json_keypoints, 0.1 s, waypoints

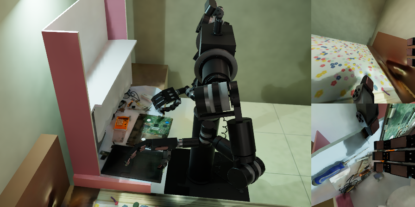R 347 -298 34, 7 79 -61, 95 14 29, 34, tips -22 93 160, -33 126 155, -39 146 130, -36 166 105. L 274 492 222, 54 2 -84, -54 -76 -36, 122, tips -34 -91 164, 70 -223 214, 66 -250 188, 62 -267 155. Camera 117 1550 1361, 12 -82 -56, -99 -14 0
{"right": {"points": [338.4, -392.4, 107.3, 321.3, -301.8, 25.9, 372.5, -294.0, 41.8], "thumb": [-21.6, 92.8, 160.1], "index": [-32.5, 126.5, 155.1], "middle": [-38.6, 146.3, 130.4], "ring": [-35.9, 166.2, 105.2]}, "left": {"points": [209.6, 490.2, 323.6, 235.9, 438.3, 196.9, 312.3, 546.5, 248.0], "thumb": [-34.3, -90.9, 164.1], "index": [69.8, -223.4, 214.3], "middle": [65.8, -250.0, 188.5], "ring": [62.4, -267.4, 155.2]}}

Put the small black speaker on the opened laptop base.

{"right": {"points": [333.1, -394.5, 107.9, 313.0, -304.5, 26.4, 364.9, -295.5, 42.1], "thumb": [-21.7, 92.6, 160.7], "index": [-32.6, 127.3, 155.9], "middle": [-38.1, 148.0, 131.9], "ring": [-35.5, 167.9, 106.6]}, "left": {"thumb": [-34.2, -91.0, 164.0], "index": [68.8, -223.1, 214.2], "middle": [65.2, -249.9, 188.5], "ring": [61.9, -267.2, 155.2]}}
